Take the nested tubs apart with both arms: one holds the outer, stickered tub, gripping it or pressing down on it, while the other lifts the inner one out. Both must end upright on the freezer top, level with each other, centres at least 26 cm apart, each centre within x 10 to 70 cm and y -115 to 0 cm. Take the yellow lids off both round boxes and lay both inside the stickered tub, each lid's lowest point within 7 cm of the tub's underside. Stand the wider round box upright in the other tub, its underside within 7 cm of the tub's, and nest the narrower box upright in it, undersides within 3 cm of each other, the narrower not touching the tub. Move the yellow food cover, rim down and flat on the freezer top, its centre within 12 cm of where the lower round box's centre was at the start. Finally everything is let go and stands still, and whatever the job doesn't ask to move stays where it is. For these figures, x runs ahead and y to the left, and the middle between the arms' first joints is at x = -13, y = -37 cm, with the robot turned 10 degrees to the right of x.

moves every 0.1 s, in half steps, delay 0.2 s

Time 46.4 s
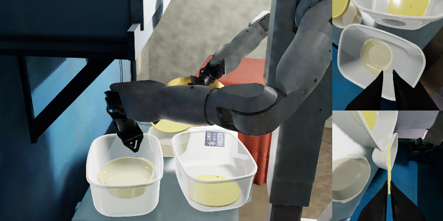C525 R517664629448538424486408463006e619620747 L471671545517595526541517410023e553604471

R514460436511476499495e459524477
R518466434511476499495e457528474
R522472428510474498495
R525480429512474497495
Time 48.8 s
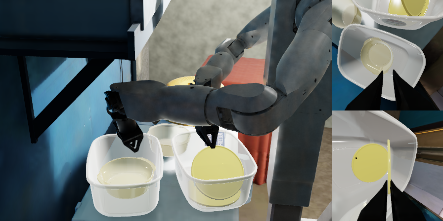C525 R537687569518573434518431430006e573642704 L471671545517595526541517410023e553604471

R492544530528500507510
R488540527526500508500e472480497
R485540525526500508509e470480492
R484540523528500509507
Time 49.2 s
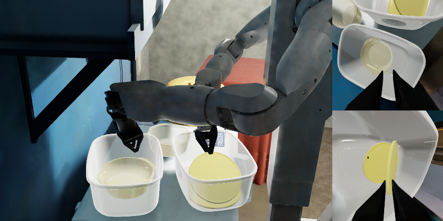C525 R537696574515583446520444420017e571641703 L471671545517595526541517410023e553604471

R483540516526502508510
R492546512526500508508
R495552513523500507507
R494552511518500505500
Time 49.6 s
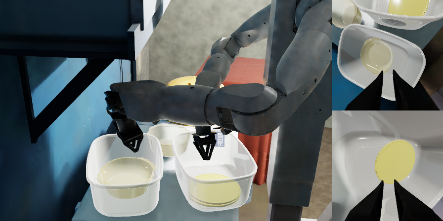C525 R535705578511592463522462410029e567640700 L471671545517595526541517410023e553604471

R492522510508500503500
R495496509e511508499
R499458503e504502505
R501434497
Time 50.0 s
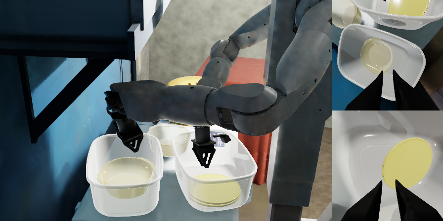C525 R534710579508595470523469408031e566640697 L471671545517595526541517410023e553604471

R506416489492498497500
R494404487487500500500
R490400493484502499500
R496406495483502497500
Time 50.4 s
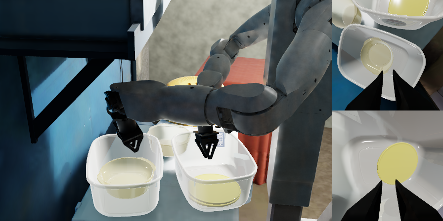C525 R536695576511593465523464410031e566639698 L471671545517595526541517410023e553604471

R497446499490500498500
R495484504
R500502504
R499502503
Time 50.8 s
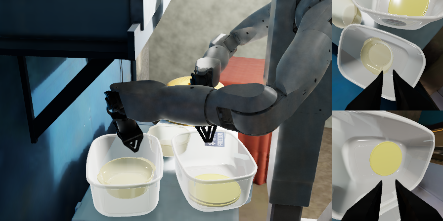C525 R535682575512590458523456413031e564636701 L471671545517595526541517410023e553604471

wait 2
R501498517500504500500
R501494530502510499500
R500492557504518498500
R501486570505522497500
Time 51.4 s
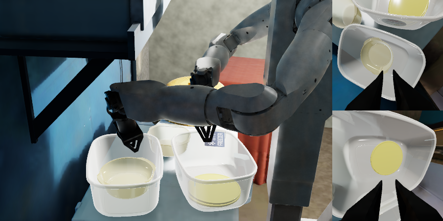C525 R535682578511590458520457412031e566635704 L471671545517595526541517410023e553604471

R502484576505522497500
R500486577505522497500
R500486577505524496500
R500486577505524496500
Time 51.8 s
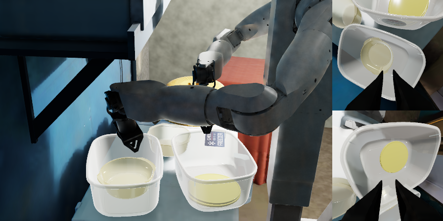C525 R535679592506591460506460409031e572632715 L471671545517595526541517410023e553604471

R499486578505522497500
R499484578505522497500e548484551
R499484578505522496500e549484548
R502488576505522496500
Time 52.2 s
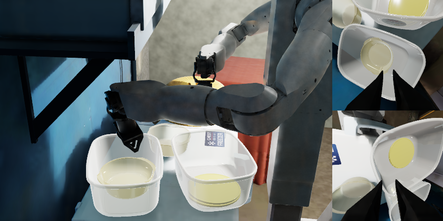C525 R534676606502593462490463408031e580628725 L471671545517595526541517410023e553604471

R502490576506522495500
R498486576506522495500
R493484576505522497500 L506502513498496501507
R494486578505522497500 L514504525497494503507
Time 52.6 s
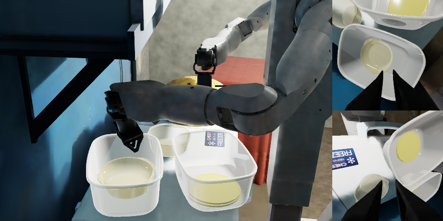C525 R534673621500594465474466410031e588623735 L471671545517595526541517410023e553605471

R497488579507522497500 L527508545495492504500
R496488577507522497500 L536510558495490504500
R496488577505522497500 L538512564495490504500
R496488577505522496500e547474531 L540512567495490504500
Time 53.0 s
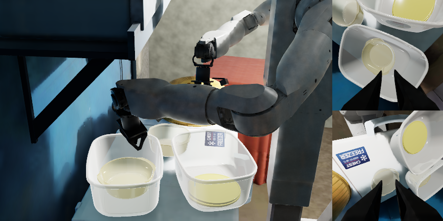C525 R533671635496595469460470413031e596617742 L475671551512596523547515413029e553606472

R495490579506522495500e547474529 L540510567495490504500
R499494578506520495500 L539508566497490503500
R500496577506520495500 L537506566497488503500
R497494579506522495500 L537506566497488503500
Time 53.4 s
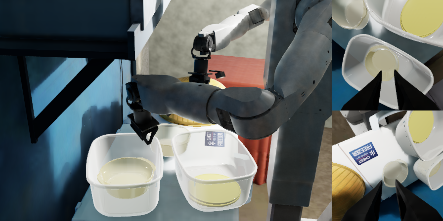C525 R531668650495596473447474419031e604611748 L482673564507598521555514417029e552608474

R494492578505522497500 L538506568499488503500
R494496578505522497500 L540506567499488503500
R495498579507524497500 L540508567501488502500
R495498579506524495500 L540506567501488502500
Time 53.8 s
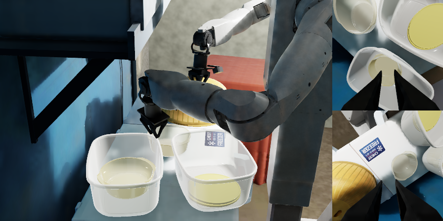C525 R531667665494597477436479427031e611604753 L489673576503598519563513423029e551612477

R496498577505522496500 L540506567501486502500e496538530
R495500579505522497500 L542506567503486501500e498540534
R497502579505522497500 L547510569504486498500
R499504578507522497500e533482509 L544510568504486498500
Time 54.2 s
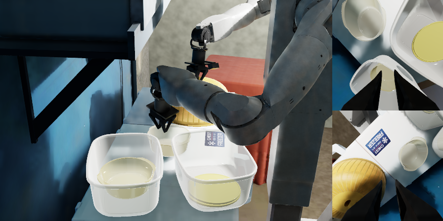C525 R530667680493598482424483437031e618598756 L496674589499598520571515431029e549618483

R499506578507522497500e532484507 L540508567504486500500
R505514577506522493500 L542508567504486500500
R508518575504522494500 L544512566506484499500
R503512578505524497500 L542514567508482498500
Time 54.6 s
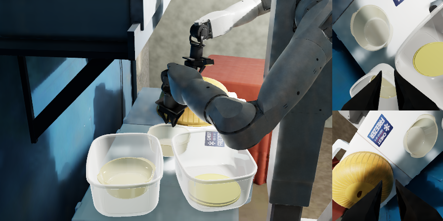C525 R529668694493599486415487449031e624594758 L503676601497598522579516440029e549624489

R504512575505522497500 L544518566507482497500
R504514575506522495500 L545520563509482496500
R504518575506522495500 L545524563512482497500e534566544
R503520573505522497500 L547530560511482495500e545574545
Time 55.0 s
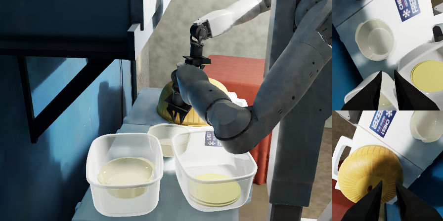C525 R529670709494599491408491462031e628590760 L511679613494596526586518453029e550633496

R507520572505522497500 L547542560512480492500
R509522573505522496500 L552546560513480490500
R508516545503514497500 L536530534507488492500
R507516539504512498500 L525526526506490495500e548546527
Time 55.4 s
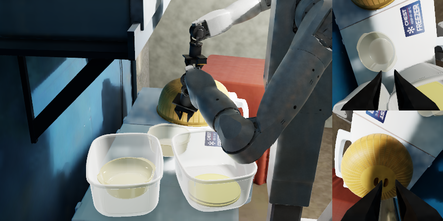C525 R530674723495600495403494476031e631588760 L519685624493594533593519467029e557644504

R506516537502512499500 L514526526507486497500e554550530
R509518538501512497500 L522536528507486497500
R507512530503508497500 L538534524506494493500
R504512518502506499500 L522524514505496496500
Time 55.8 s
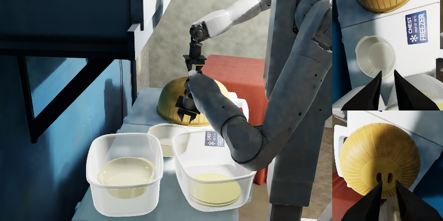C525 R531677731496600497401495484031e632587760 L520689629491592537595519477029e565652509

R502514514 L502516510e539528522
R504516514502504499500 L499516507502496499500e542530525
R504516514 L512522512
R502514510500504500500 L524522513502500495500
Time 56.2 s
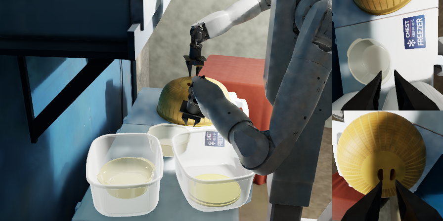C525 R531680735496600499401496487031e632587760 L520693630489592538596519481029e572657512

R501512511 L509516509503498497500
R502512510502504499500 L503514507e539524522
R503510507 L503512507502498499500e544526524
R501506502 L513512509
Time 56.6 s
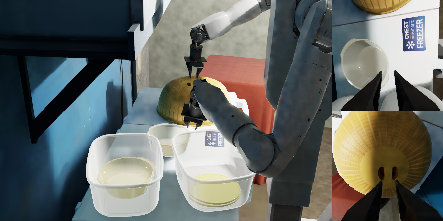C525 R532682737496600500401496490031e632587760 L523696631491592539597517482029e577660515

R500504500 L519510509
L503502503
L496498502
hold
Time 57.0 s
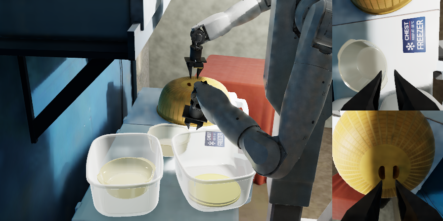C525 R532682738496600500401496491031e632587760 L525698633492592539597516482029e581663517

hold
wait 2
R500500500500500500505 L494518505
R500500500500500500505 L486540509
L487552506e535520528
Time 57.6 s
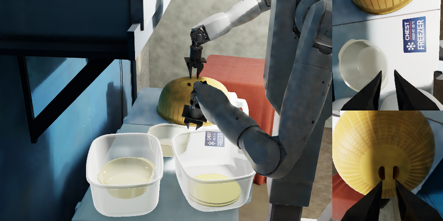C525 R532682738496600500401496490033e632587760 L524699633492592539597516482029e582663518

L497552503e544522528
L511536504501498497471
L518516505501500497471
L510514498499500498485
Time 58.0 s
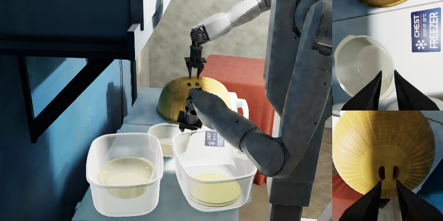C525 R532682738496600500401496490035e632587760 L520705634491591541597517483015e586666522

L505512496
L505510496
L506510495
R499516494 L505508496
